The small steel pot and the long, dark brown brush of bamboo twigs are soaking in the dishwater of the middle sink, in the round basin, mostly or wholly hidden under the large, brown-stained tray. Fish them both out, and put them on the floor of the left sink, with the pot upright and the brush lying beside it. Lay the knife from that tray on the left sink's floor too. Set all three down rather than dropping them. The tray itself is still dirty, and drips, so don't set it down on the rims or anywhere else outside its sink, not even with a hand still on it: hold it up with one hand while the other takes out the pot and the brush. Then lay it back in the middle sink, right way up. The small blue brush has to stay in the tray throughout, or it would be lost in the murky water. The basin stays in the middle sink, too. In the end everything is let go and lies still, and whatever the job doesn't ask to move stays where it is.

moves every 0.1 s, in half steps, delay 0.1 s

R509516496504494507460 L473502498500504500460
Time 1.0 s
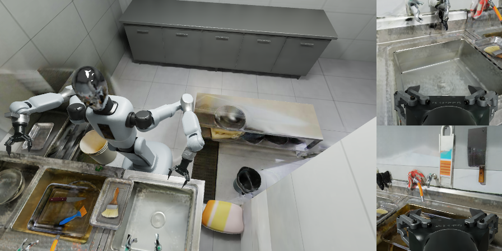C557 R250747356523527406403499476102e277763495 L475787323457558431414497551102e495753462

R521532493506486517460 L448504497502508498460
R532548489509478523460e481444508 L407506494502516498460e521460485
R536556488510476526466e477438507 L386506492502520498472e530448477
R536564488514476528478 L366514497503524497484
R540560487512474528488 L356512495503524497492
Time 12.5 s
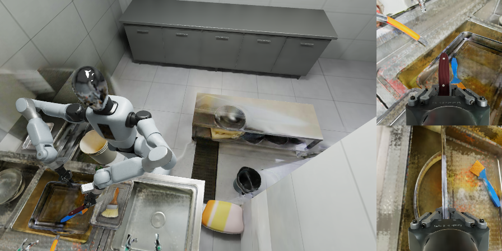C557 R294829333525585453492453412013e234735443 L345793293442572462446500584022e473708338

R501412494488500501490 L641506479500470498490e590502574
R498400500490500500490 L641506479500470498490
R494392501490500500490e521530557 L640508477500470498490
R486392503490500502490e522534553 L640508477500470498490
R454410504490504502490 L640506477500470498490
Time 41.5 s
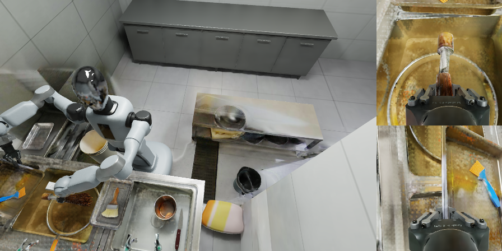C557 R212800356516581444478448418013e248744473 L293811309446584493506512599033e416710325

hold
hold
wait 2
L508474498502492502490
L518450496502484502490
R526500496 L539416489502474502490
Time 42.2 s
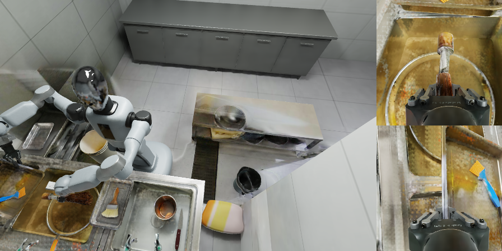C557 R212800356516581444478448418013e248744473 L295808309447584493502510599033e418708325

R551500491 L555402490504466501490e555416527
R587500485500496502490 L592422482504460501490e577412534
R605502483500494502490 L623450471500458502490
R621502482500492500490 L645490470504458499490
R621502482500492500490 L641500479506462501490e597454540
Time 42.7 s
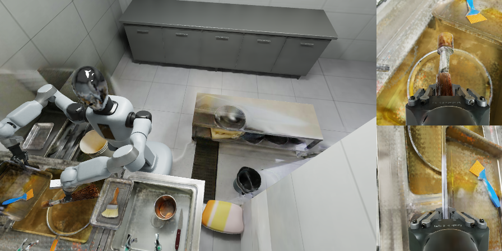C557 R229799353516582444479448418013e250744477 L316791303450584477467506594033e437694331

R621502484500492500490e506490511 L638502478506462501490e589452550
R623502483500492500490e503490505 L645502470504460499490
R623502483500494500490 L643504473504460501490
R623502481500494500490 L640504476504460501490
R623504483500492502490 L640500474504460501490e584486557
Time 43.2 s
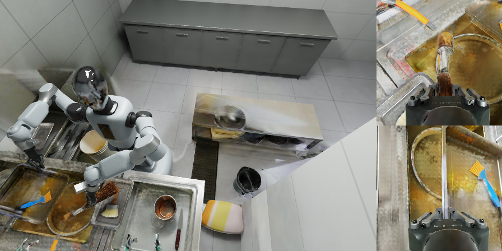C557 R257799348518581445481447417013e251743477 L352792295460585465436501576033e462688342

R625502483500490502490 L637500472506460501490e579488561
R623502483500492500490 L641500469504458501490
R623504481502492500490 L641502469505458503490
R608524478502492500490 L639502472505460503490
R593542474500492500490 L639502470504460501490
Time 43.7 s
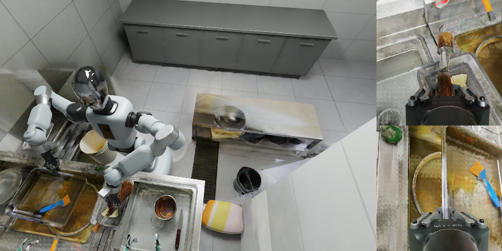C557 R286800342521581446485448416013e245741468 L388792288474586456412497548033e482690355

R552570474 L629530470504462501490e554528541
R521586475 L618556470504464501490
R497594476 L583598476504474501490
R492592475 L547624480502486502490
R496586480506500501490 L517644492504494501490
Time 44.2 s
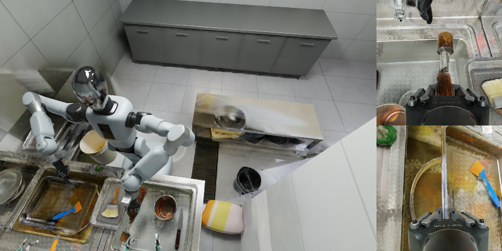C557 R295817334522581445487447416013e237736452 L414806280486587453402495521033e492698360

R497578484508498500490 L505644493
R495570489508498500490 L499640494
R495564489508500500490 L500638492e466570436
R497552495510500500490 L500616492e470566449
R498542498510498500490 L500594492
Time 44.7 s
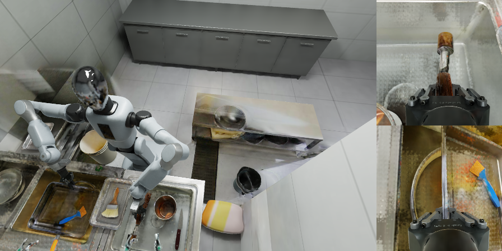C557 R295834330523584451487453413013e233735437 L415841279486588454402495519033e485711345

R496536501510500500490 L497560488
R498538509512500499490 L500544492
R499528513508500500490 L498532492
R496516511 L499530494
R498510511e501490494 L499516496
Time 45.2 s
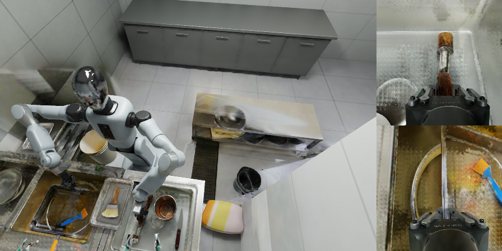C557 R295840329523586455487457411013e233735430 L415856278486588454402495519033e480719339

R498510511e501490494 L500506498
R498508509 L503504503
R498508509 L503504503
R498508509 L503506503
R500508508 L503506503
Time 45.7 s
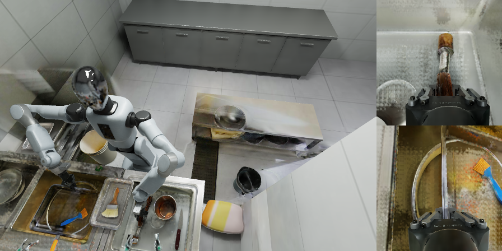C557 R295840329523586455487457411013e233734429 L414856277486587453402494519033e479720338

R500508508 L503504503
R500506508 L503504503
R498506509 L503506503
R498506509 L503506503
R500506508 L503504503
R500506508 L503504503
R498508509 L503506503
R498508509 L503506503
R500506508 L503504503
R500506508 L503504503
R498506509 L503504503
R498508509 L503506503
R500508508 L503506503
R500506508 L503504503
R500506508 L503504503
R498506509 L503504503
R498506509 L503506503
R500508508 L503506503
R500508508 L503504503
R498506511502500500528 L503504503500500498530
R498504511502500500528 L503502503500500498530
R498502511502500502523 L501500506502502500527
R498500511502498502508 L501496506502502500511
R492480520 L506478511
R486462530 L509462523
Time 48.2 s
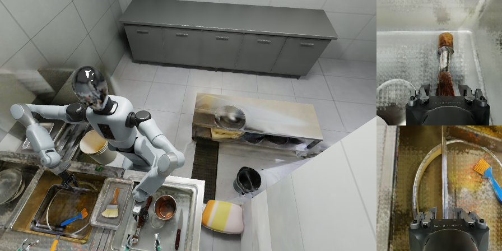C557 R294839330523587456487458410039e233734431 L415856278486588454402495519062e480719339

R481436535 L512436528
R478422538 L515418532
R475414524 L516398527
R473414516 L518388527
R470418511 L517384523e569486589
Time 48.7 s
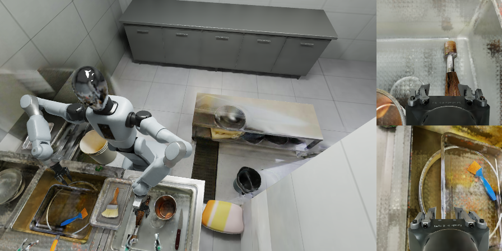C557 R289822337523587457487459410039e236738449 L419836284487588454402496519062e491711351

R470422511 L517388521e565502590
R477440509 L512404518
R483456506 L509416512
R491482506 L506442511
R495498505 L506460507
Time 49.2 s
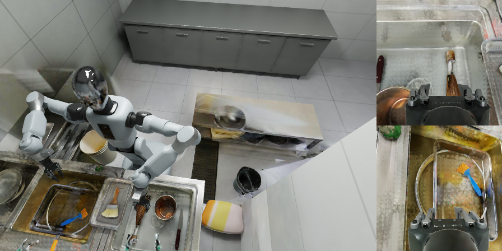C557 R284806338523587456487457410039e239741457 L423812288487588454402495519062e503710369

R497506507 L503482505
R499506506 L500496502
R499506506
R499506506
R499506506
R499506506
R499506506
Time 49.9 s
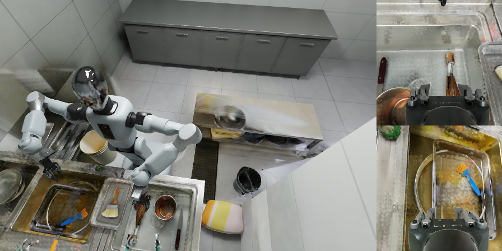C557 R283805338523586455487457410039e239742457 L424808289487588454402495519062e505710372

R499504504
R498502502
hold
hold
hold
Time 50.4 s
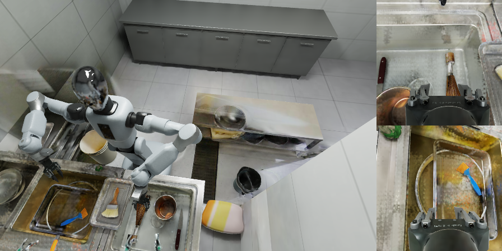C557 R283806339523587456487458410039e239742457 L424808289487588454402495519062e505710372

hold
hold
hold
hold
hold
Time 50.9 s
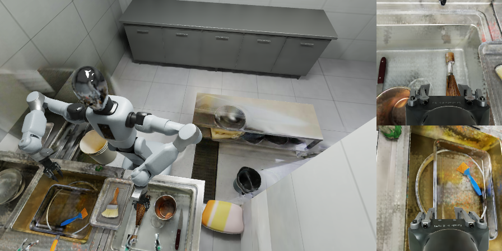C557 R283806339523587456487458410039e239742457 L424808289487588454402495519062e505710372

hold
hold
hold
hold
hold
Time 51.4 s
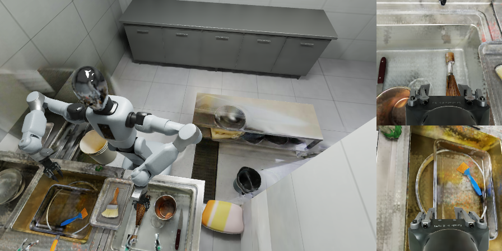C557 R283806339523587456487458410039e239742457 L424808289487588454402495519062e505710372

done
